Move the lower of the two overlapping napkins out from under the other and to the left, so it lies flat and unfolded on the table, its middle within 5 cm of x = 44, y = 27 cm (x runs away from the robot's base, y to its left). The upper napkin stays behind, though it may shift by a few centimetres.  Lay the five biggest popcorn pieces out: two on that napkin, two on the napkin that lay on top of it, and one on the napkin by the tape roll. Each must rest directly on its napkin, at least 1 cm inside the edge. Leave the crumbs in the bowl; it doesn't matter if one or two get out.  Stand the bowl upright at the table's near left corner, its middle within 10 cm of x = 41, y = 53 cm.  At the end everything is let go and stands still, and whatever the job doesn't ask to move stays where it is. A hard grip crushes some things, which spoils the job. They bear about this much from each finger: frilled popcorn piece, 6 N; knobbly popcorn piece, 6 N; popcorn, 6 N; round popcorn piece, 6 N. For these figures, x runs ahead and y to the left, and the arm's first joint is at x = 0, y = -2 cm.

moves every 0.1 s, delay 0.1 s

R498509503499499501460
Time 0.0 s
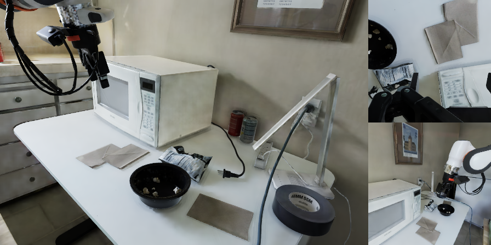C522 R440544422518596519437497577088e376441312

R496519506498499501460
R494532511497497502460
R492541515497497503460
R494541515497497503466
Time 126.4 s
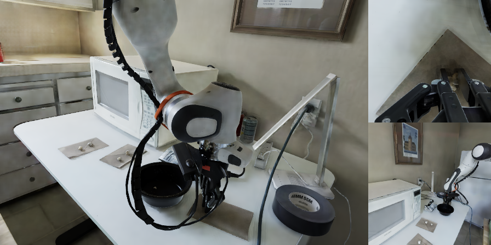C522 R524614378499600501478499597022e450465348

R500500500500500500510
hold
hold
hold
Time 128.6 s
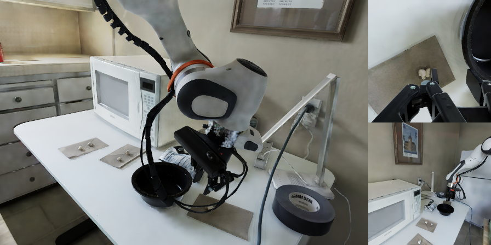C522 R518598380481596520438472573042e445458335

R477489495503491504500
R478490495503492504500
R478490495503492504500
R478490494502492503500
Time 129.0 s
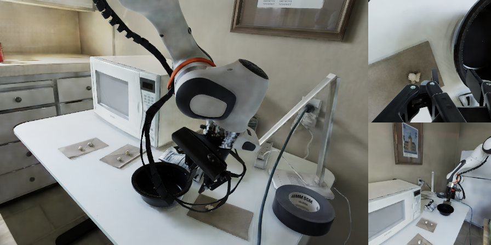C522 R514597380477595523432468566042e445457334

R480490494502492503500
R482490494501495502500
R485491494500497502500
R487491494
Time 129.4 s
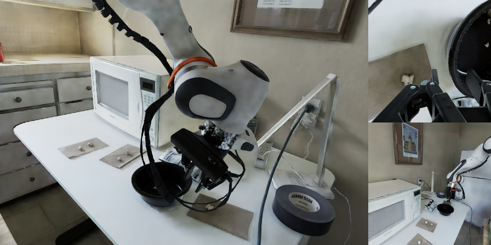C522 R512597380475594524429465561042e444457333

R487491494
R488492494
R490492495
R493494496
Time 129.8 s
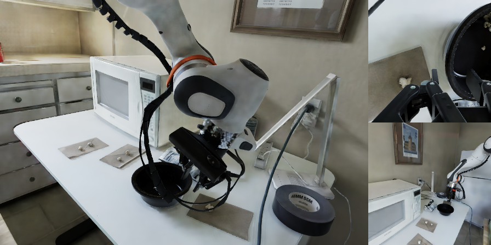C522 R510595379473594523429465561042e443456333

R496497498
hold
hold
R501502501
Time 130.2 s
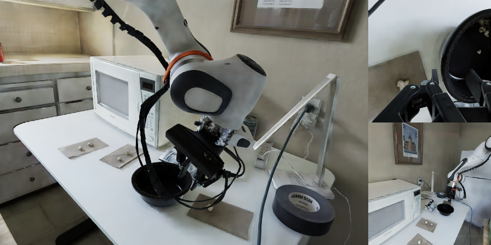C522 R509594379473594522429465561042e442454333

R502502501
R502502501
R502502501
R502502501
R502502501
R502502501
R502502501
R502502501
R502502501
R502501501
R503501501
R503500501
R503500501
R502500501
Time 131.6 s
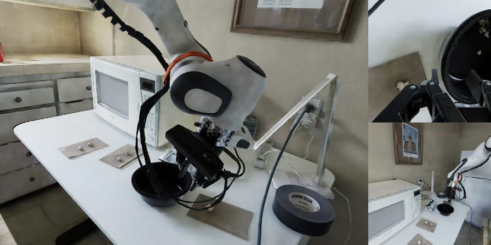C522 R509595379473594523429465561042e442454333

hold
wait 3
R499506501
R498511502
R496520504
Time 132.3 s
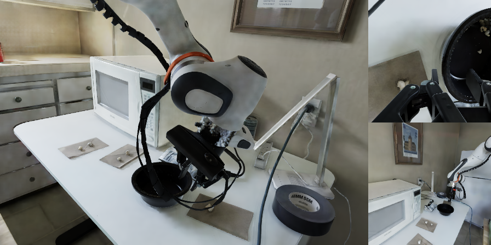C522 R509595379473594523429465561042e443455333

R495525505
R495521504
R494519504
R494516504
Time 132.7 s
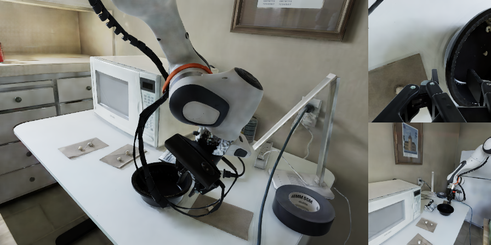C522 R508601380473593523429464561042e446457333

R494514504
R495511503
R495510502
R495509502
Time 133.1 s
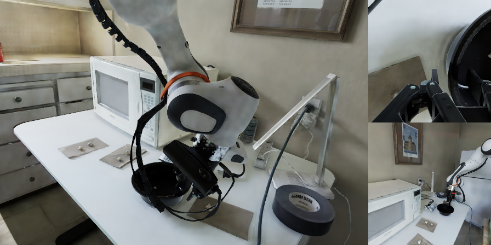C522 R507605381472593523429464561042e448460334

R495509501
R495507501
R495507501
R495506501
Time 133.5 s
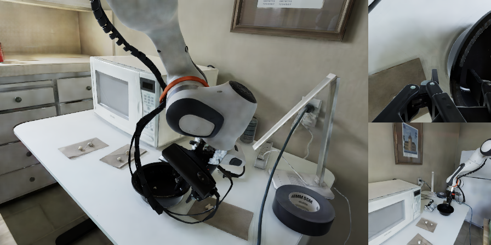C522 R507608382472593524430464561042e449461334

R495505501499499499460
R496503500499499499460
R496502500499499499461
R496501499499499499471
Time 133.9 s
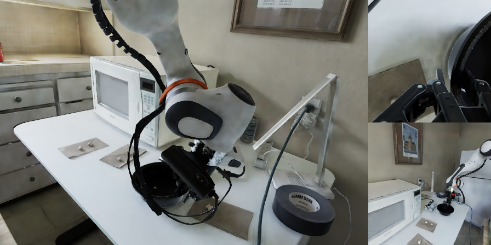C522 R507609382472593524429464561025e450461334

R496501499499499499480
R496501499499500499488
R496500498499500499488
R496500497499500500488
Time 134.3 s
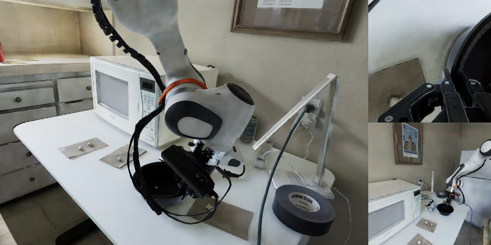C522 R507609383473593523429464561013e450461334

R496500497
R496500497
R496500497
R497500497
R497500497
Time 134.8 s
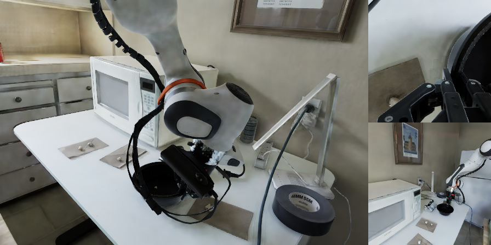C522 R506609383473594523429465561013e449461335

R498500497
R498500497
R498500497
R499500497
R499500498
hold
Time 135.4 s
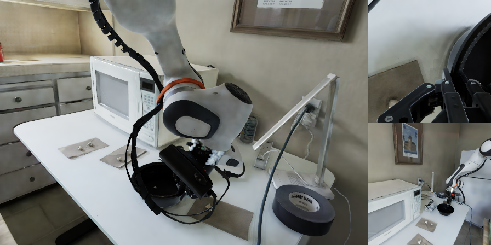C522 R506609382473594523429465561013e449460335

hold
R500492499
R500484499
R499471501
R498459503
R484451515
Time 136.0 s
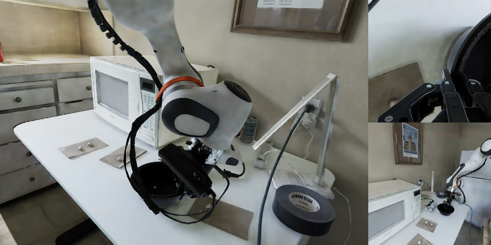C522 R505606381473594522429465561013e446458335

R469447526
R458459533
R453472535
R453483533
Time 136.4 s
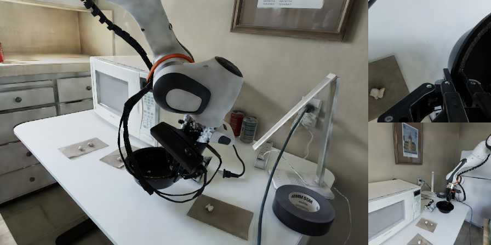C522 R496595389473594522429465561013e437452336

R467490524
R471492523
R472492525
R469492530
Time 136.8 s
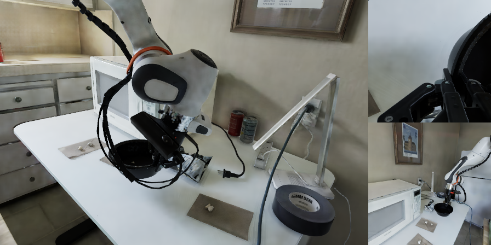C522 R485594394471593521429464561013e432449338

R475491526
R473490528
R472490529
R468490532
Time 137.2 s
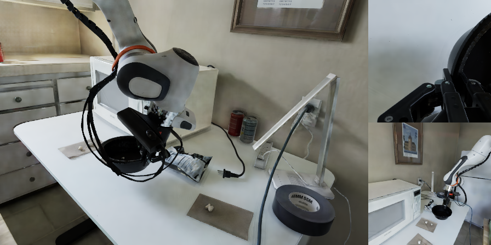C522 R475595402471593521430464561013e427447341

R475491527
R473491528
R472490530
R468490533
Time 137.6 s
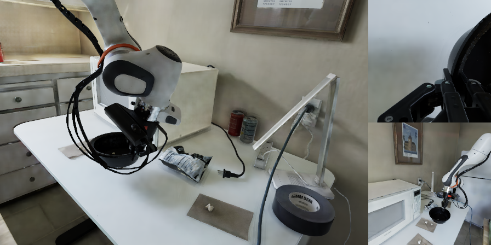C522 R465595408472594521430465561013e424446343

R474490529
R473490529
R471491531
R468491534
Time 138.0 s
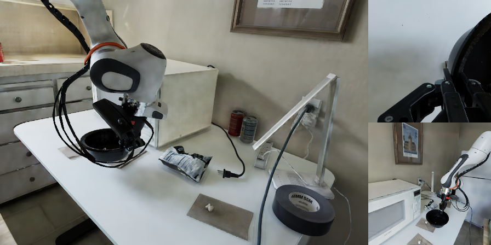C522 R455594415472594521429465562013e421445345

R473491530
R472491531
R470490532
R467491535
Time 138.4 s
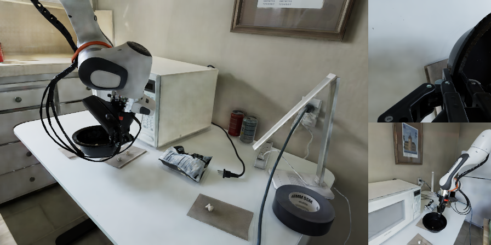C522 R446594422472594521429465562013e418445347

R472491531
R471491532
R469491533
R465492537
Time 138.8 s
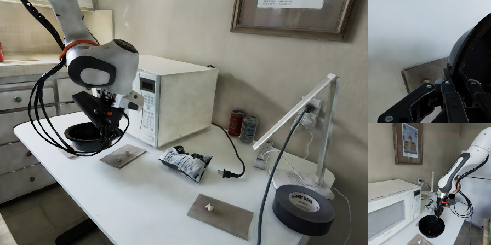C522 R436594428473594521429466562013e416445349

R471493533
R469494534
R467495536
R463496539
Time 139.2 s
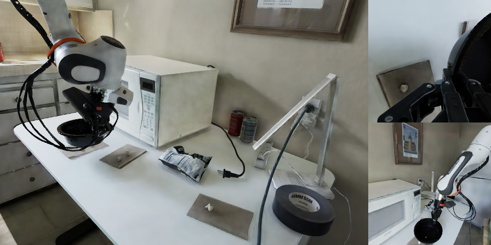C522 R427593434474594521429467562013e414445351

R469496536
R468495539
R467495542
R464495545
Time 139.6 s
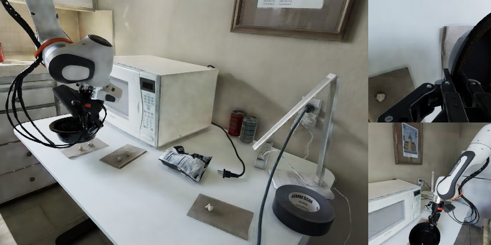C522 R417593440474594521429467562013e413446354

R470496540
R469496541
R468496542
R464496545
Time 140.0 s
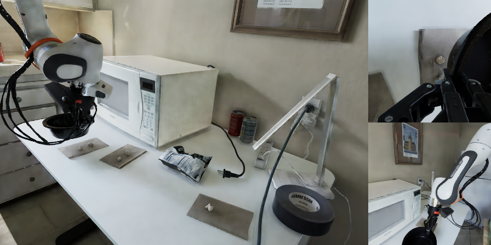C522 R407593447474594521429467562013e412447358

R470497540
R469497541
R468497542
R465497545
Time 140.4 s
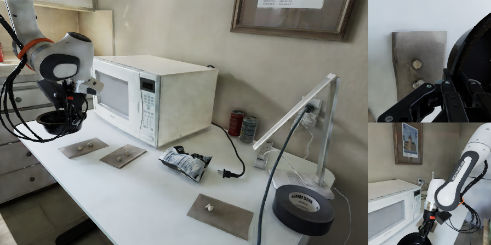C522 R397593454474594521429467562013e411449362

R470497540
R468498541
R467498541
R464498544
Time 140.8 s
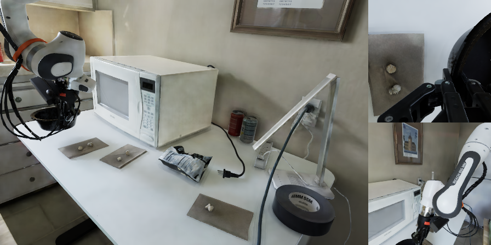C522 R388592461474594521429467562013e408451367

R469499539
R468503540
R468508541
R467510541
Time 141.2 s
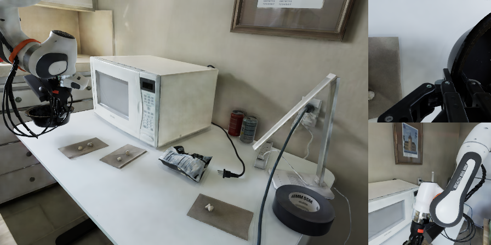C522 R378593468474594522429466562013e406454372

R471519538
R478524533
R485526528
R491520524
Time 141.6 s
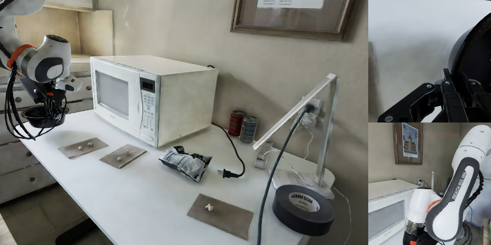C522 R371599473474594522429466562013e404459378

R494517522
R496514520
R496512519
R496511518
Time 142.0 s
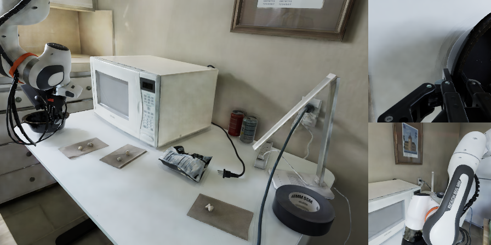C522 R370604474474594521429466562013e404463382

R496507517
R496507516
R496507516
R496508516
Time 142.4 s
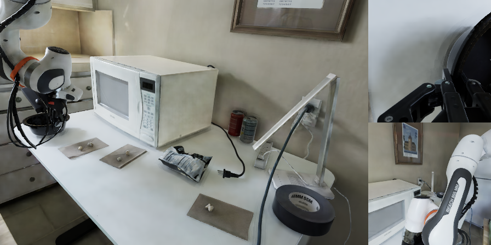C522 R370606475474594521429466562013e404464384

R496508516
R496505516
R496504515
R497503514
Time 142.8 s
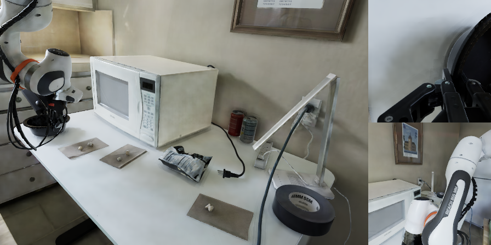C522 R370608475474594522429466562013e404466385

R497503514
R497503514
R497503514
R497503512
R498502508
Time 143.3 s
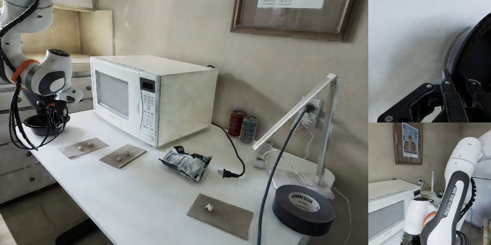C522 R370608477474594523429465561013e404467386

R498501504
hold
R499500498
R499500497
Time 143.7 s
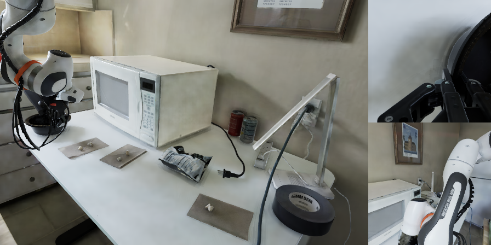C522 R369608480473593523429465561013e405468387

R499500496
R499500496
R499500496
R499500496
R499500496
R499500496
R499500496
R499500496
R500500497499499500530
R500500497499499500530
R500500497499500500530
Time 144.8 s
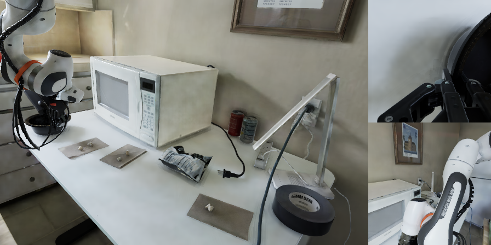C522 R369609478473594521429466561022e405468387

R501498502501500500520
R502497503502500499511
R502497503
R502497503
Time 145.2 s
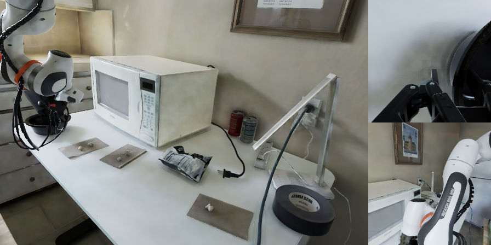C522 R369609478473594520429466561042e405468387

R502497503
R502497503
R501497502
R501498501
